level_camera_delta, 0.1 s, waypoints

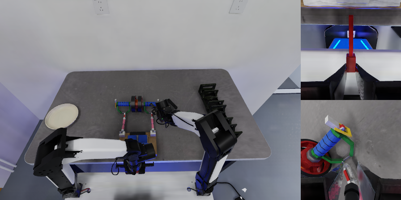R 41 748 527, -23 73 64, 68 59 -43, 20. L -69 772 194, 0 100 -7, 100 0 4, 14. Camera 815, 0 76 64, 100 0 0

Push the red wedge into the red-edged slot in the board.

R503502509503507499499 L501502499499500499486
